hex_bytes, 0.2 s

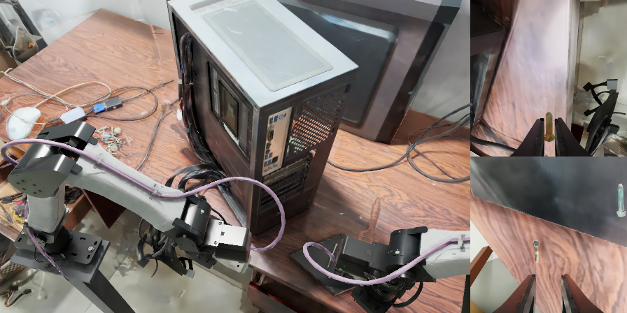R 292 797 217, 4 100 -3, 76 -2 65, 18. L -45 778 350, 15 90 40, -44 42 -79, 7. Camera 827, 0 79 61, 100 0 0

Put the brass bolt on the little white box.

8077FF82D8088117FBCCA47776C7EC74C81755DFFF
